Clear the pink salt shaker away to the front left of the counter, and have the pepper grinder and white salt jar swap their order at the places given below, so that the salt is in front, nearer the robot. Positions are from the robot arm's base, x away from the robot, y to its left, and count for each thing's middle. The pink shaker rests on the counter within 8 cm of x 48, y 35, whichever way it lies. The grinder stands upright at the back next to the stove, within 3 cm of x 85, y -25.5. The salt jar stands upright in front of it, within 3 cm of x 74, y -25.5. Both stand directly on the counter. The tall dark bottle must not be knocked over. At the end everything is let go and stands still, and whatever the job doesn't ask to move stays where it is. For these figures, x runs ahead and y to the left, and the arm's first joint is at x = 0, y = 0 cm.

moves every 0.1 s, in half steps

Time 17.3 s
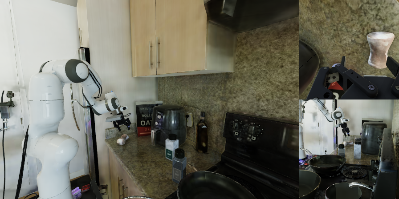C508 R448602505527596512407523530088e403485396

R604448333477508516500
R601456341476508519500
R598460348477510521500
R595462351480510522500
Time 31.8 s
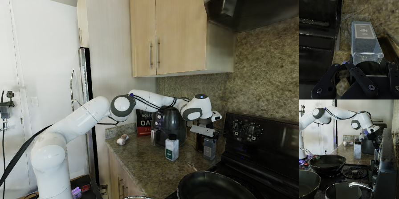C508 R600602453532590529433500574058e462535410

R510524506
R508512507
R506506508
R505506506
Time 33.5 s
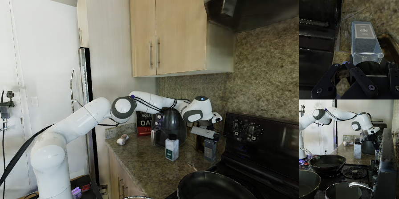C508 R601604453532590529433500574058e463536410

R504504503
R501504502
R500504500
R500504500
R500504500
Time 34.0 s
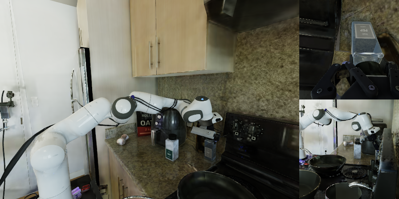C508 R601604453532590530433500574058e463537410

R500502500498498501530
R498502501498498501530
R498500501498498501530
R497500499498498501524
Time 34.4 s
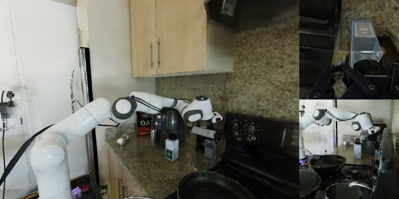C508 R602603454533590530433500574078e463537410

R484494486499498503515
R470488472499498503506
R455472460
R436460449
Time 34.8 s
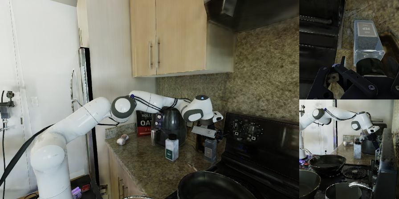C508 R602601451534589530433501574088e462534409

R417456446
R400458443498498505500
R387476445496498506500
R377494448496496509500
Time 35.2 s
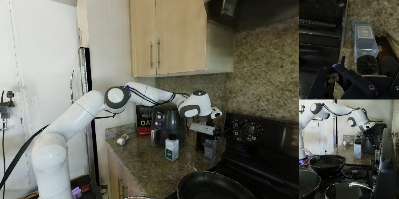C508 R596594445535588531433501574088e456522409

R367506453496496509500
R360508454494494510500
R352500456493494508500
R344490458493492508500
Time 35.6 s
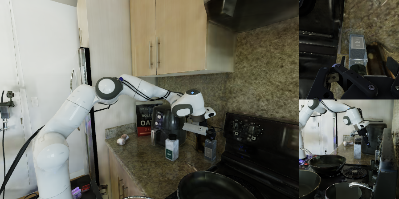C508 R584593441534589530433501574088e446510408

R332474464494492510500
R321462469496490509500
R308448483496490511500
R298440495496492511500
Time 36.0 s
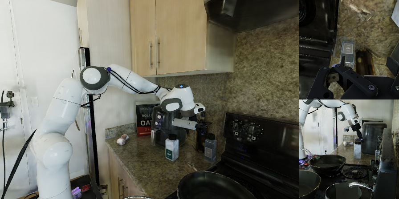C508 R567585439532591527430503571088e433497402

R292446518499494512500
R288456538499494512500
R309500552501494511500
R334538557503494510500
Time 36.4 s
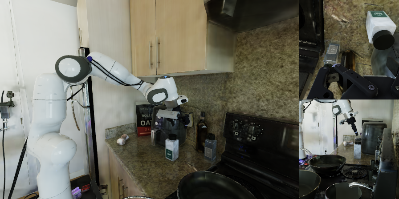C508 R544575446529592527428503570088e418487390

R385570543502496508500
R429586524499496507500
R457570504498498505500
R471548497
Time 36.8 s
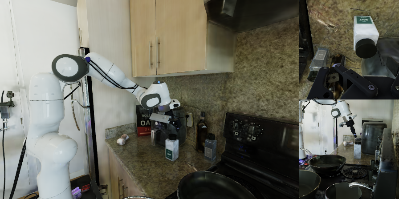C508 R536583451527592528428501569088e416486388

R477532494
R475524495
R475522495
R475522495
R475524495
R475524495
R475524495
R475524495
R475524495
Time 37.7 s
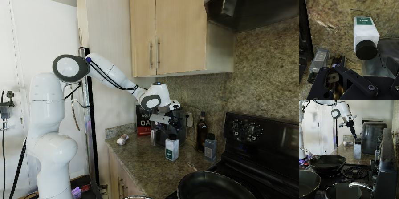C508 R535584451527592527428501569088e416486388

R478520496
R483512497
R488504499
R493496499
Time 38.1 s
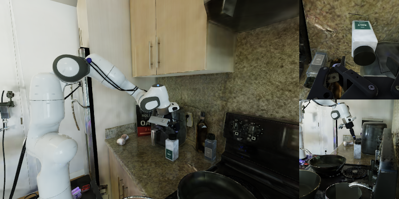C508 R533587451526593527427500568088e416486388

R495494498
R496492497
R498494496
R499496498
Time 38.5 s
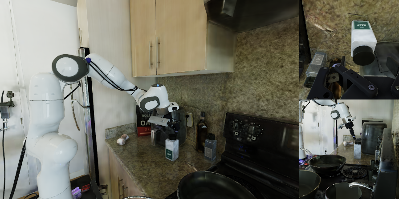C508 R533587451526593528427500568088e416485388

R499496498
R499496498
R499496498
R499496498
R499496498
R499496498
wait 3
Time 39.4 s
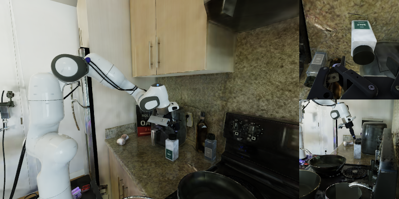C508 R533586451526593528427500568088e415485387

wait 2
R501524506
R504546512
R511566517
R522578522
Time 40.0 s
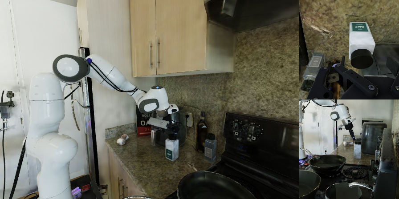C508 R532590452524592529427498568088e416486389

R528578524
R531574522495502498500
R533562517495502498500
R535550516
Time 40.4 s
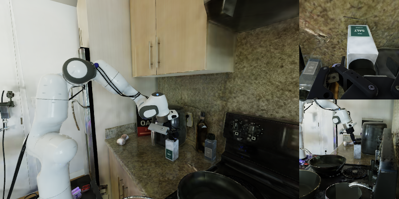C508 R532600454524593528427499568088e419488396

R537538515
R534532514
R531524513499502498460
R526518512499502498460
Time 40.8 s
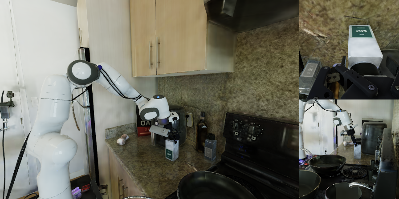C508 R534603455525593527427499568082e421490399

R523514511499502498460
R522510509499502498460
R519512511500502500460
R519512511500500500460
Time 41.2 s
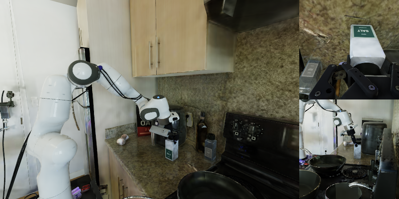C508 R534604455525593527427500568069e421490400

R519512511500500500460
R519512511
R519512511
R519512511
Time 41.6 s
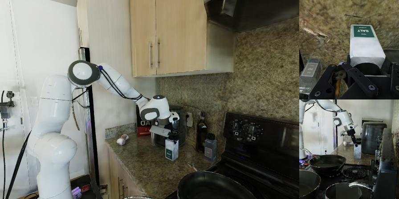C508 R535604455525593528427500568069e421491400

R518512509
R511500504
R506488499
R502464495
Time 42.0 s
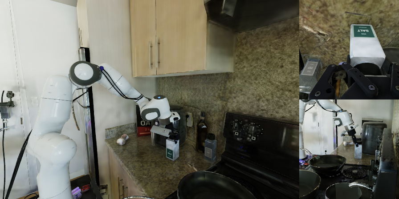C508 R536603456526593528427500568069e422491400

R499442494
R496426493
R494416492
R491428496
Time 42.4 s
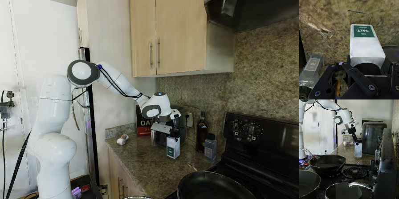C508 R537598455526593527426501568069e421490399

R489444496
R489462496
R490472498
R490476498
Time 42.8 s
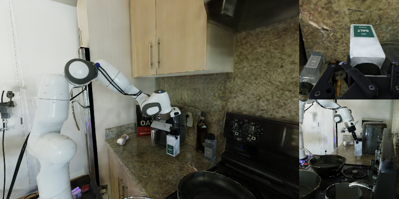C508 R537596455526593528426500567069e420489397

R492476497
R492476497
R492476497
R522476478501508502490
R554478460501510502490
R597482435501518502490
R635488421500524500490
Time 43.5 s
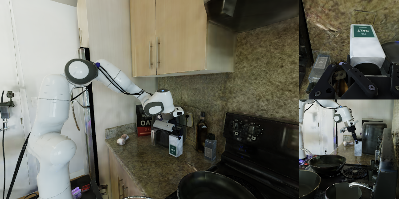C508 R543594449527593527431499572069e423490397

R659494420500528500490
R668500429497528499490
R660508453497522499490
R650514473498518501490
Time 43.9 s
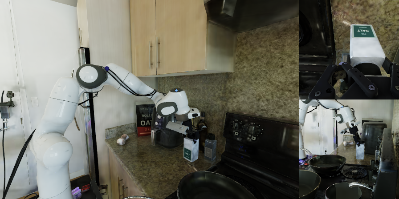C508 R564594436530593522441500581069e433497402

R623522494500514500490
R600530508500510500490
R567532513503508501490
R543530514503506501490
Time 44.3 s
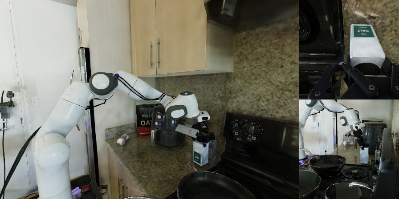C508 R576599434531593519445502583069e442505407

R527524513
R519516511
R515510508
R514508506
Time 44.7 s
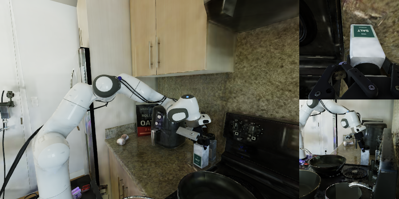C508 R577603435530593519445501583069e445508408

R515506504
R515508504
R515508504
R515508504
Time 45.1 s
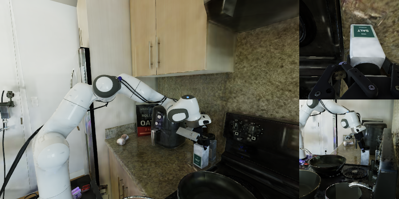C508 R577603435530593519445500584069e445508408

R515506504
R515506504
R513506503
R510506502
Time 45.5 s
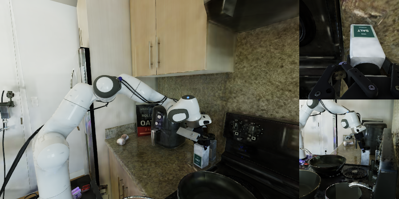C508 R578604436531593520445500584069e445509408

R510506502
R510506502
R510506502
R510506502
R510506502
R509506500
R506506499
R504506498
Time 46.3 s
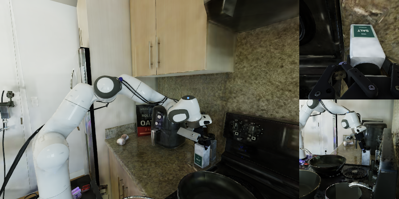C508 R579604436532593521446500584069e446509408

R501506497
R499506498
R498506496
R498506496
R498506496
R498504496
R498504496
R498504496
R498504496
R498504496
R498504496
R498504496498500501520
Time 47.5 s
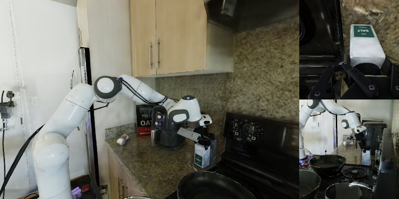C508 R579604436532593521446500584069e446509408

R498502496498500501520
R498500496498500501520
R497496499500500500515
R482478491500500500505
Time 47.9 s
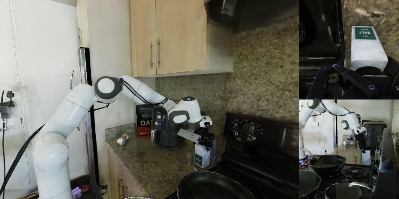C508 R579605435532593520446500584089e446510408

R464462482
R436438467
R407418453
R385406446
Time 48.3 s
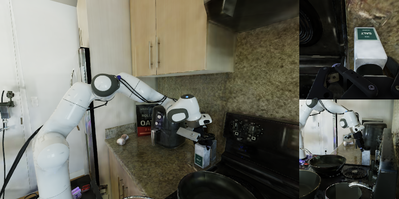C508 R577600431533593518447502585088e443506405

R372402446
R392428463504498504500
R413456479504498504500
R436482492504498504500
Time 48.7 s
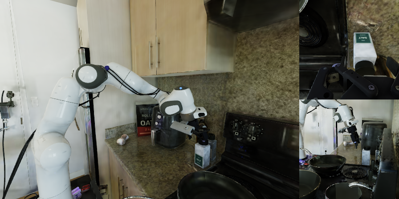C508 R567590425533592520447501585088e434496399

R452496498
R463498498
R469494500
R471490501
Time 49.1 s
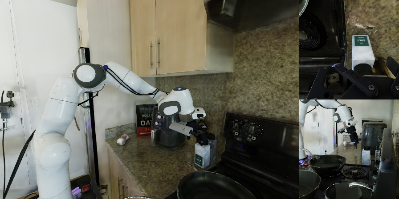C508 R566591425532593520447500585088e432495398

R471488501
R471488501
R475488499
R476490497
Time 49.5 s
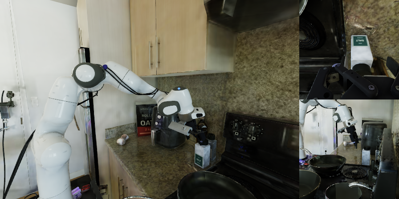C508 R565590425532593520446500584088e432495398

R478490496
R479492495
R480492497
R480492497
R481490498
R481490498
R481490498
R481490498
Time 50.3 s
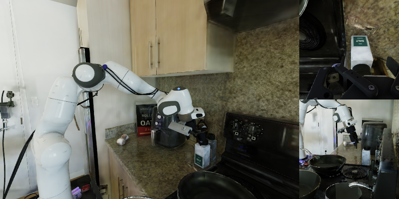C508 R564591425532593520447500584088e432494397

R481490498
R481490498
R486494498
R490496498
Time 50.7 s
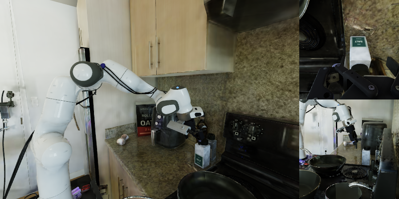C508 R562589425532593520446500584088e430493396

R496500497
hold
hold
hold
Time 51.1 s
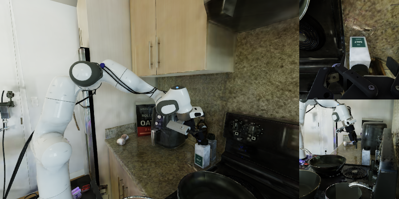C508 R562589425532593521446500584088e430493396

hold
hold
hold
hold
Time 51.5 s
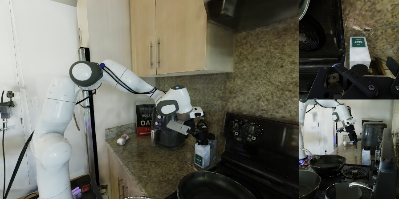C508 R562589425532593521446500584088e430493396

hold
hold
hold
hold
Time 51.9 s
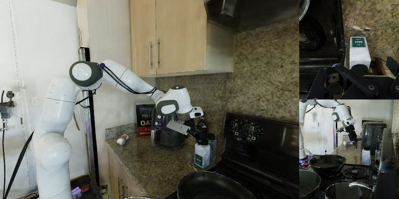C508 R562589425532593521446500584088e430493396

hold
hold
hold
hold
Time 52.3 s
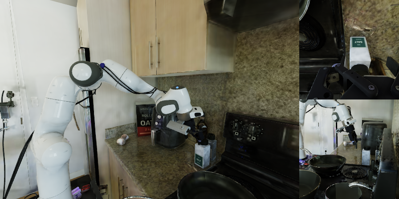C508 R562589425532593521446500584088e430493396

done
